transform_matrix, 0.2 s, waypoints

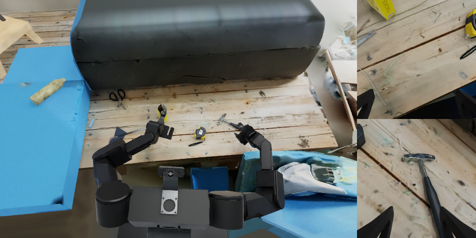R 528 -372 115, 70 35 -62, 65 -68 34, 55. L 464 82 171, 37 -16 -91, -27 -96 6, 99. Camera -168 -41 1265, 55 3 -83, 5 -100 0
right matrix: 0.299 0.646 0.702 0.528 0.641 -0.681 0.354 -0.372 0.707 0.344 -0.618 0.115; gripper: 0.055
left matrix: 0.887 -0.273 0.373 0.464 -0.226 -0.960 -0.164 0.082 0.403 0.061 -0.913 0.171; gripper: 0.099

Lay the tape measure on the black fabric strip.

right matrix: 0.253 0.747 0.615 0.549 0.748 -0.554 0.365 -0.412 0.614 0.367 -0.699 0.096; gripper: 0.048
left matrix: 0.891 -0.345 0.296 0.486 -0.322 -0.938 -0.124 0.039 0.321 0.015 -0.947 0.161
